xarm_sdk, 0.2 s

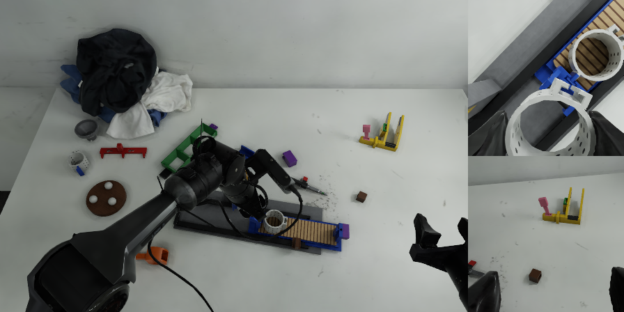R 235 -324 263, 90 -12 -41, -12 -99 1, 63. L 350 -9 129, 18 -25 -95, -83 -56 -1, 46. Camera 18 25 774, 57 0 -82, 0 -100 0
right.set_servo_cartesian([235.3, -324.2, 262.6, 178.6, -65.5, -5.8])
right.set_gripper_position(535)
left.set_servo_cartesian([350.0, -8.9, 128.9, -179.4, -17.9, -56.1])
left.set_gripper_position(392)

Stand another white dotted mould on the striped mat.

right.set_gripper_position(546)
left.set_servo_cartesian([327.1, -84.9, 131.9, -179.9, -18.3, -70.1])
left.set_gripper_position(305)
